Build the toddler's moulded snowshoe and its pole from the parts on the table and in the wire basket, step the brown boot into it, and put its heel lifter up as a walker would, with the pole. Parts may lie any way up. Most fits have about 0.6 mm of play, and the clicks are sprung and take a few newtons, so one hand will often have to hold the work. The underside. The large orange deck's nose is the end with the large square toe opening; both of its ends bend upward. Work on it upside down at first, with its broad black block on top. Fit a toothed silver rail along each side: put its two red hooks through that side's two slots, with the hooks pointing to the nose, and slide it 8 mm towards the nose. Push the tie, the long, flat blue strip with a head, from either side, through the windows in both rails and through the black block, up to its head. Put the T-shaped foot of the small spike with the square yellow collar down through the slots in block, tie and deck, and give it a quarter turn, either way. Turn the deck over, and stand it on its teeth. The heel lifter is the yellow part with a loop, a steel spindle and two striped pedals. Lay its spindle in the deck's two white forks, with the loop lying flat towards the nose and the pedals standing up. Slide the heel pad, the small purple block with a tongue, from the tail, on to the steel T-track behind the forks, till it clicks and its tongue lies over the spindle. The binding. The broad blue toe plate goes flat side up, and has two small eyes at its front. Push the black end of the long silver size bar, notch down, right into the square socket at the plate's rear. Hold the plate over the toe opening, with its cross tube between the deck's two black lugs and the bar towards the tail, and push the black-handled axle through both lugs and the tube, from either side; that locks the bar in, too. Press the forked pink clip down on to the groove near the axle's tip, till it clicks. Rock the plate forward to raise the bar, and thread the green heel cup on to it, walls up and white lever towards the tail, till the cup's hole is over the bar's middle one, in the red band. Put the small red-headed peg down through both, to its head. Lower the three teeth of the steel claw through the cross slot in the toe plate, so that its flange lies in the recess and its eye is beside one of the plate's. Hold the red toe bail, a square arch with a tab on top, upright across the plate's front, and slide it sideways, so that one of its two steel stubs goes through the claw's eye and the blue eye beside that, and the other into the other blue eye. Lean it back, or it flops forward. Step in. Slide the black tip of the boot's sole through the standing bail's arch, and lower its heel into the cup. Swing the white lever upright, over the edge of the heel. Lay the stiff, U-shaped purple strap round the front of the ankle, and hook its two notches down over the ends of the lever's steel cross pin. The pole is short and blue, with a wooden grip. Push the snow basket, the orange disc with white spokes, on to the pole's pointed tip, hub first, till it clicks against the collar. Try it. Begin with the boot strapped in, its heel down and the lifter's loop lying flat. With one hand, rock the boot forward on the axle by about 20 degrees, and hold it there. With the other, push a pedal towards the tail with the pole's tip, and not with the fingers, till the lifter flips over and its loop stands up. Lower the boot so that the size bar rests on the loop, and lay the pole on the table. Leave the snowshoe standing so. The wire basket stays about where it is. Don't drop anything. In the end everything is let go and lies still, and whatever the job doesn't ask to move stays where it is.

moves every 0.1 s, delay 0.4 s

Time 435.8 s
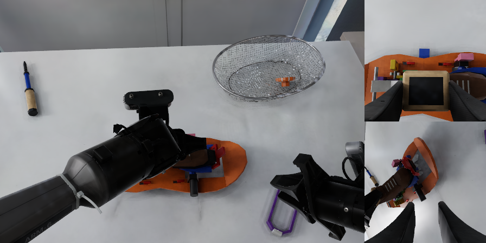C557 R541622297446567550550574455026 L488627319495586551600502508048

L501502499
L500500500
hold
hold
